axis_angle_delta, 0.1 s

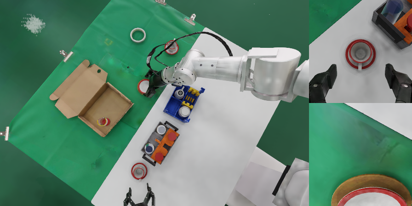R 575 -80 20, 44 24 -87, -47 88 1, 100. L 305 351 123, 37 -34 -87, -68 -73 0, 75. Camera 402 84 886, 8 -13 -99, -83 -55 0

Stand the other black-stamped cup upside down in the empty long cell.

right position: -0.2 0.2 2.5; rotation: -0.24 -0.29 0.93 1.4; gripper: 9.9
left position: 1.0 -0.8 -2.2; rotation: -0.83 0.27 0.50 0.3; gripper: 7.7
